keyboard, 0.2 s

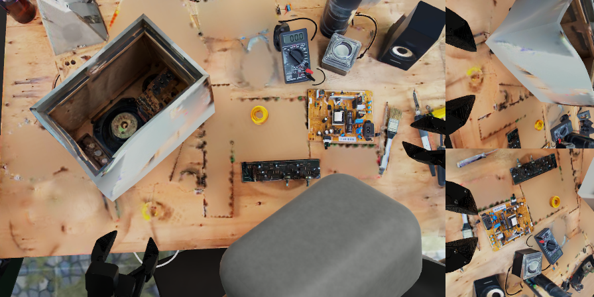R 392 1053 219, -45 80 39, 42 -20 89, 34. L -182 1063 12, 14 67 73, 98 0 -19, 66. Camera 1204, 0 98 18, 100 0 0

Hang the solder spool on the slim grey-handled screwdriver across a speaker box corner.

R> a3 f4 s7 q1 l2 L> d17 f2 w12
